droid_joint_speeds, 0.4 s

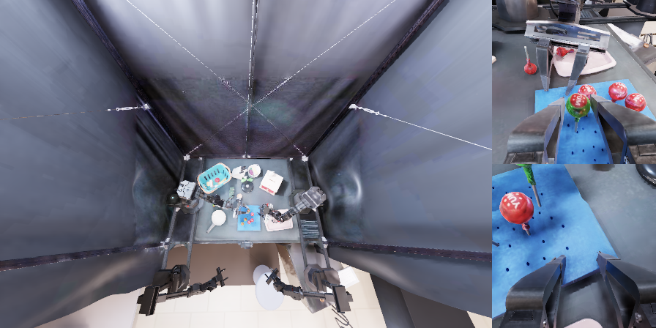R joints 35 11 50 85 -46 -38, -81 -97 30, 34 73 -59, 91 -41 2, 32. L joints -11 14 48 0 -46 -4, -91 -5 101, -19 -95 -27, -98 17 7, 26. Camera -252 44 1246, 44 -3 -90, 0 -100 3

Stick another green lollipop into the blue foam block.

[0.00, 0.00, 0.00, 0.00, 0.00, 0.00, 0.50, 0.01, 0.00, 0.00, 0.01, 0.00, -0.01, 0.88]
